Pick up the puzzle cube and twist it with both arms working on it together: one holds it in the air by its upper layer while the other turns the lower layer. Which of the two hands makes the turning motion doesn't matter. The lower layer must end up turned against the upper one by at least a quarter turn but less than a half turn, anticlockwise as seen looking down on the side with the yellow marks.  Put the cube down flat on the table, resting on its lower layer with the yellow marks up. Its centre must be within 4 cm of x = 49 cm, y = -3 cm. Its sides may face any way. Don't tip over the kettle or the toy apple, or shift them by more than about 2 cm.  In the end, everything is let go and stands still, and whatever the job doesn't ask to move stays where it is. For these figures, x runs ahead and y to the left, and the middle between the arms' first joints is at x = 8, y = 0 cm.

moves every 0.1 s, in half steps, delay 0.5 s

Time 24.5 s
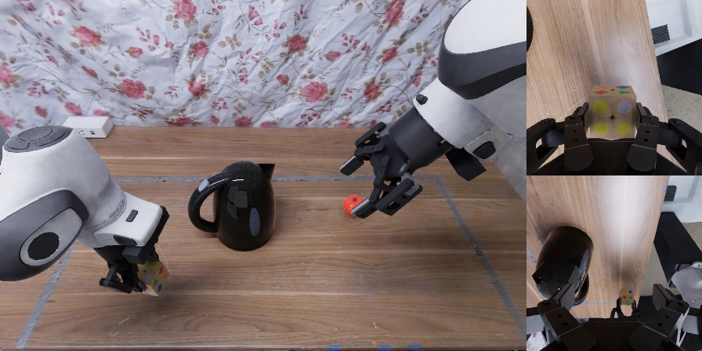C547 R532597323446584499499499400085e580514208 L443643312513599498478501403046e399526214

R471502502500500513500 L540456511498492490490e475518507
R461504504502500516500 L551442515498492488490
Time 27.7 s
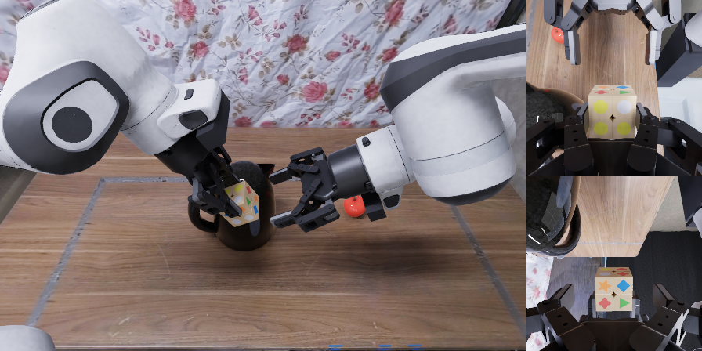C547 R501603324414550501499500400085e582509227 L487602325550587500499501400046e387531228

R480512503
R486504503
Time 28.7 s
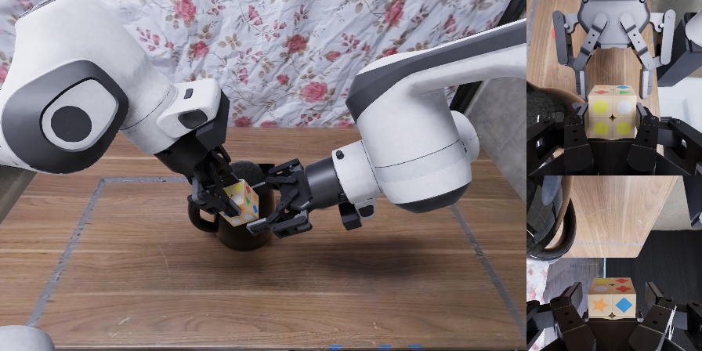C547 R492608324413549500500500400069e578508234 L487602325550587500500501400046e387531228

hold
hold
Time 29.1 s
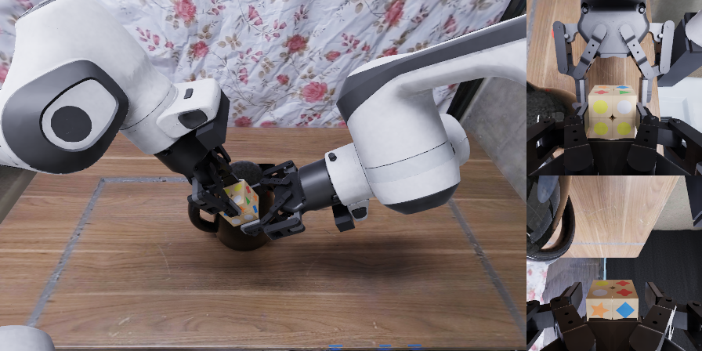C547 R490610324413549500500500400069e576508236 L487602325550587500500501400046e387531228

R499500498500500500460
R499500498500500500460
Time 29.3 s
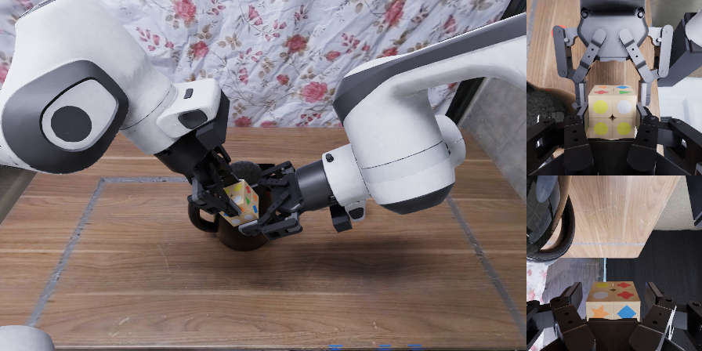C547 R489610325413549500500500400069e576507237 L487602325550587500500501400046e387531228

R502500499500500500460
R500498500500500500460
R500498500500500500460
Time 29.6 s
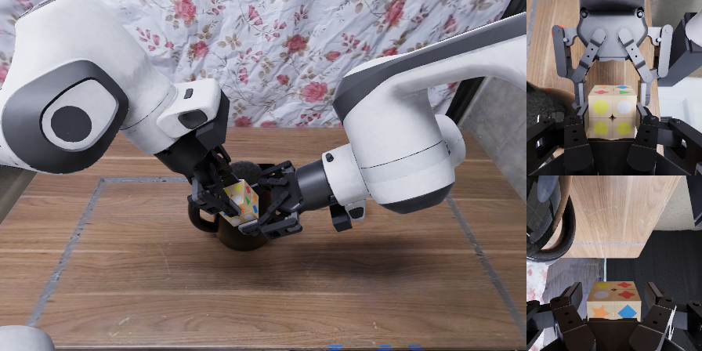C547 R489610325413549501500500400069e576507237 L487602325550587500500501400046e387531228

R500500500500500500460
R500500500500500500460 L500500500517532500490
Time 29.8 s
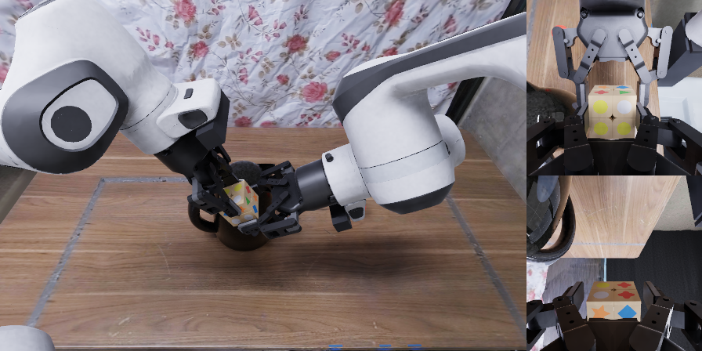C547 R489610325413550501500500400061e576507237 L487602325550587500500501400046e387531228

L500500500536564499490
L501502502544582498490
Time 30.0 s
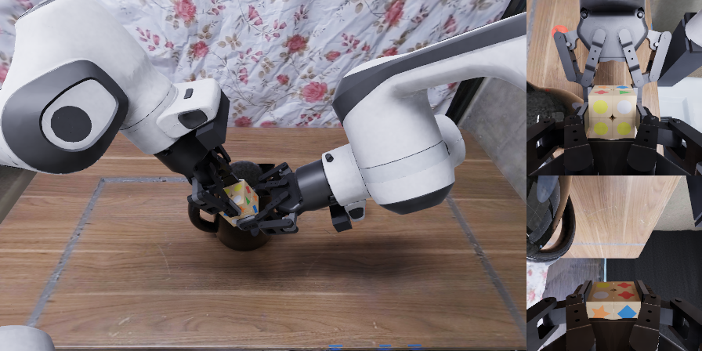C547 R489610325413550501499500400046e576507237 L487602325550587500500501400046e387531228

L501502502549590499490
L499500503551592498490
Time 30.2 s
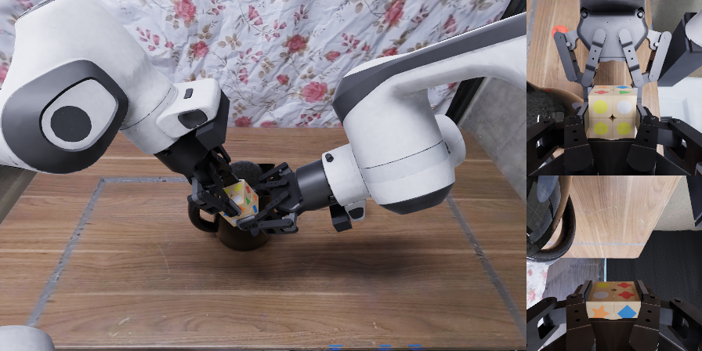C547 R489610325413550501499500400046e576507236 L487602325550587500500501400046e387531228

R500498500 L499500503551592500490
L501500502551590500490e466550530
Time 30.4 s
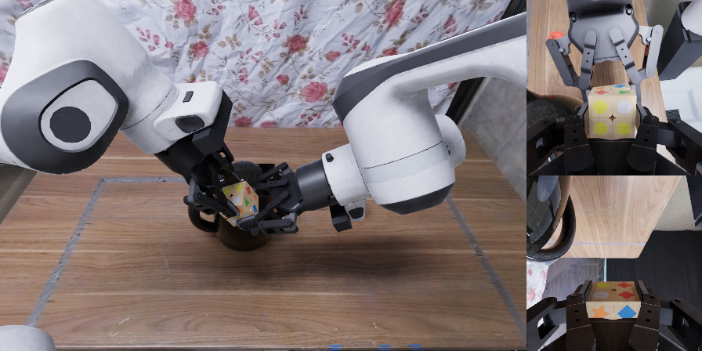C547 R489610325413550501500501400046e576507236 L487602324549587501482511402046e385533229

L501500504551590500490e471550530
L501500504551592500490
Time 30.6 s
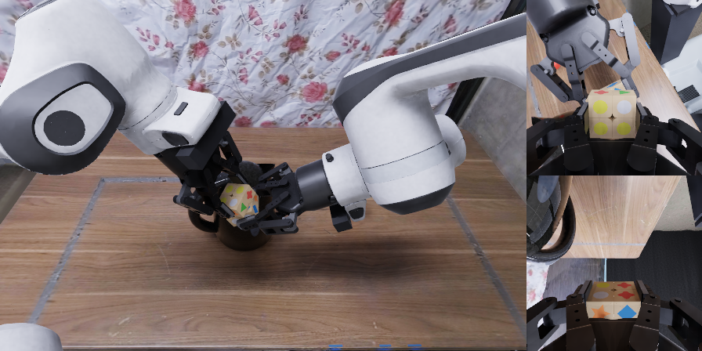C547 R489610325413550501499500400046e576507236 L487602324549587500452527417046e381538232

L501500504551592498490
L503500503527552498490
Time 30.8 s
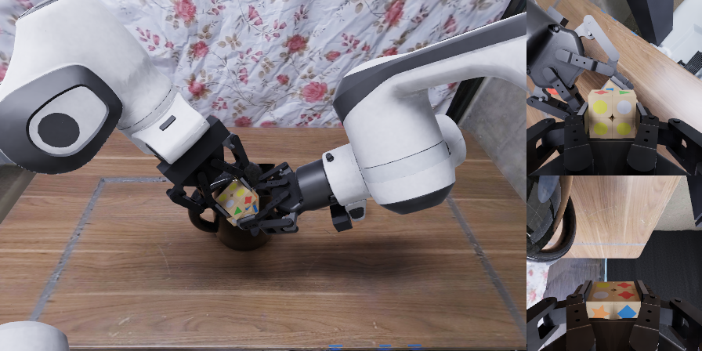C547 R489610325413550501499500400046e576507236 L487602324549587500427541445046e376544235

L503500503506510498490
L503498503
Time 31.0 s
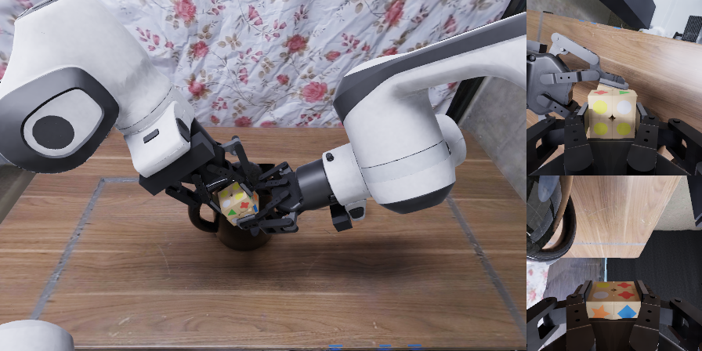C547 R489610325413549501499501400046e576507236 L487602324549587500414548482046e372549238

L503498503
L503500503
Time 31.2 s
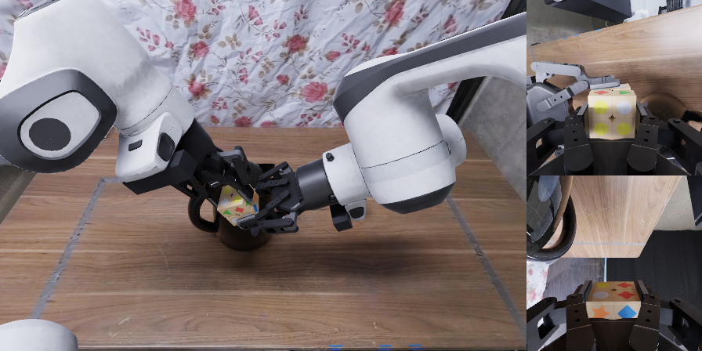C547 R489610325413549501499501400046e576507236 L487602324548588501415547523046e370555241

L503500503
L503498503
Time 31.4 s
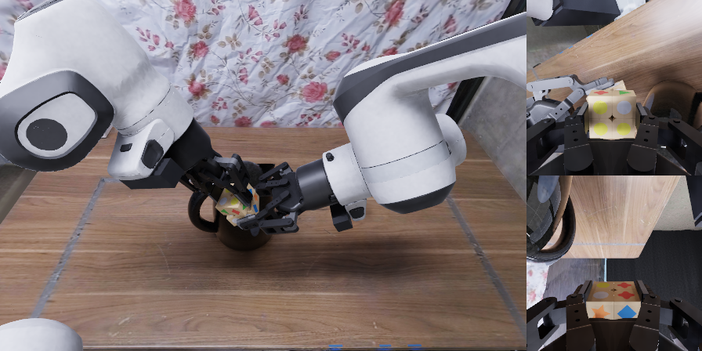C547 R489610325413550501499500400046e576507236 L487602324549587500419546538046e368560244

L503498503
L503498503
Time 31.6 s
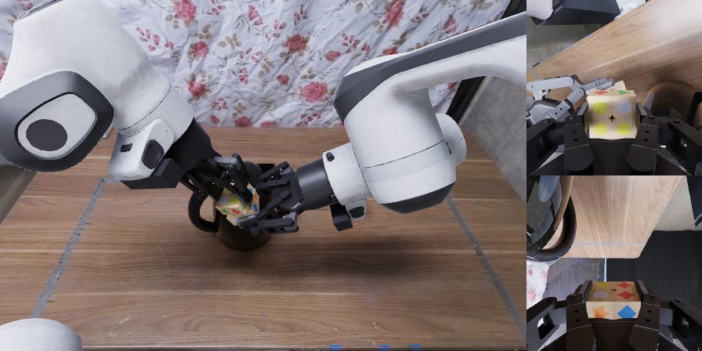C547 R489610325413550501499500400046e576507236 L487602324549587500419545537046e368560243

L503498503
hold
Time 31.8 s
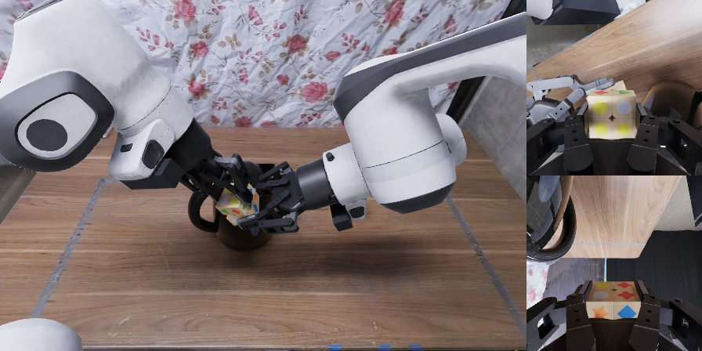C547 R489610325413550501499500400046e576507236 L487602324549587500419545537046e368559243

R499500498500500500539
R499500498500500500539
R499500498500500500539
R503498503500502500531
R532484505500502500522
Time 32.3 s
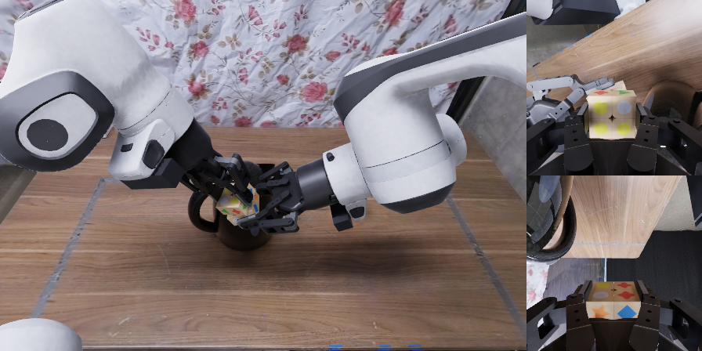C547 R489610325413550501499500400046e576507236 L487602324549587500419545537046e368559243

R556472502500500500513
R568466498500500500505
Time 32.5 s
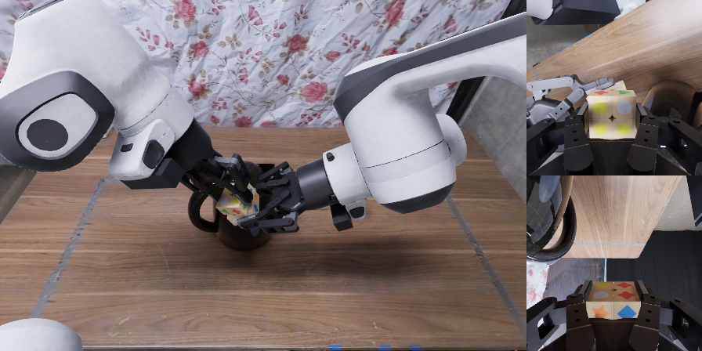C547 R489610325413550501500500400050e576507236 L487602325549587500419546537046e368559243

R563472496 L526506507498492505490
R561480497 L556512518494484513490
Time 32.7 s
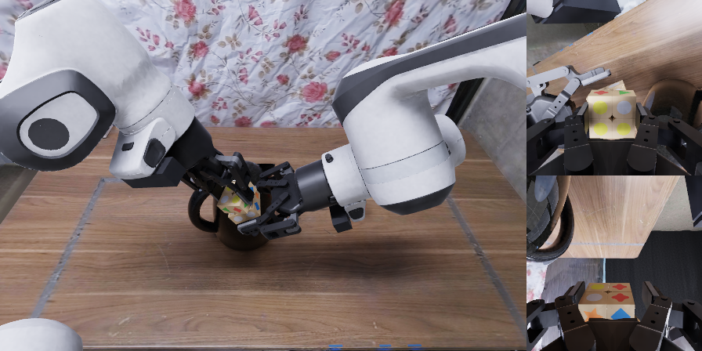C547 R489610324413550500500500400067e576508236 L487602325549587501419546537046e368559244

R566478499 L578512526496480518490
R540486500 L550502520498488511490
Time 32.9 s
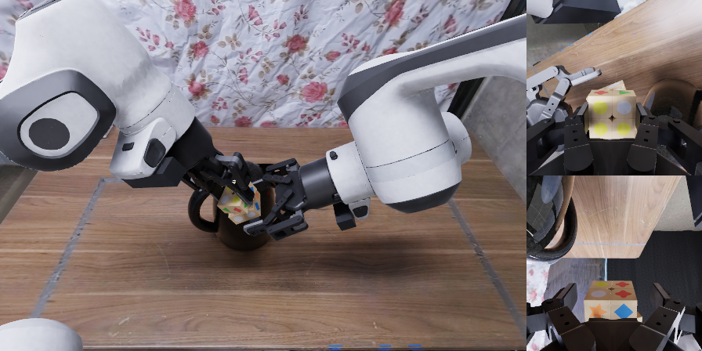C547 R493608325413550501499501400082e578508234 L487602325549587501419545537046e368559244

R538486499 L532514516496488508490
R549488499 L528534517495482508490
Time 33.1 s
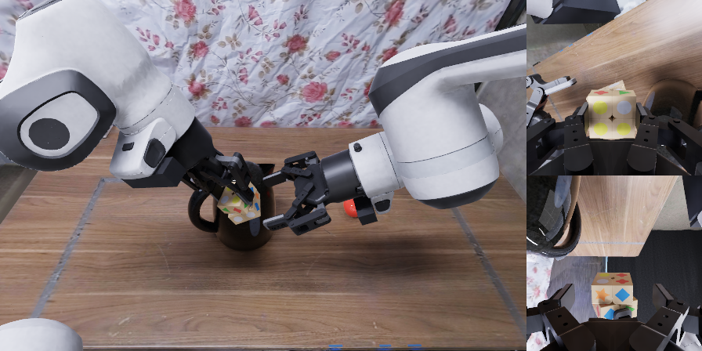C547 R500605325413549501499501400084e581509229 L487602325549587501419545536046e369557245

R573478501 L557544521496480517490
R544484498 L550520513500488511490
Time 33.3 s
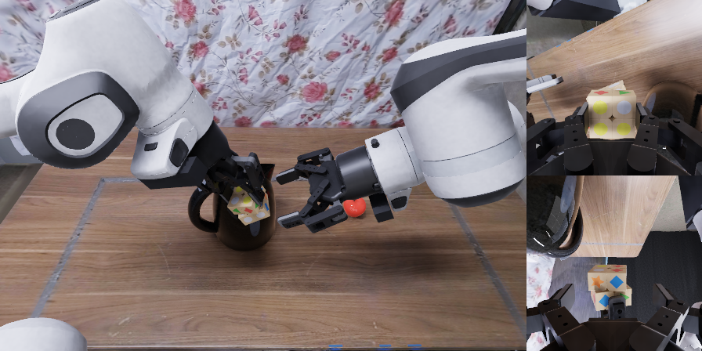C547 R506602325413550502499501400084e583510225 L494604327544590502414542530046e373551250

R537492497 L533526513497488510490
R549492499 L516546515495482508490
